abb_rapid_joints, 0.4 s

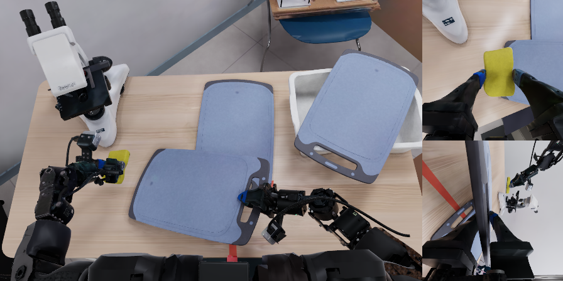R joints 6 46 -44 88 -64 -7 40, 210 -28 144, 19 89 -41, 17 38 91, 7. L joints -11 -57 19 67 -69 -24 45, 318 314 124, 47 -30 -83, -19 -95 23, 51. Camera -3 1 994, 40 5 -91, -1 -100 -6
T_ROB_R: MoveAbsJ [6.0,45.6,-44.2,87.8,-64.3,-7.2,39.7], vmax, fine, tool0;
T_ROB_R: g_MoveTo 6.9;
T_ROB_L: MoveAbsJ [-11.5,-57.1,18.7,66.7,-68.9,-24.3,44.9], vmax, fine, tool0;
T_ROB_L: g_MoveTo 51.0;

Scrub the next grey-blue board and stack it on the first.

T_ROB_R: MoveAbsJ [6.5,45.3,-44.2,87.2,-65.0,-8.0,39.5], vmax, fine, tool0;
T_ROB_R: g_MoveTo 0.0;
T_ROB_L: MoveAbsJ [-24.0,-45.3,24.1,59.8,-66.1,-20.9,51.0], vmax, fine, tool0;
T_ROB_L: g_MoveTo 10.0;
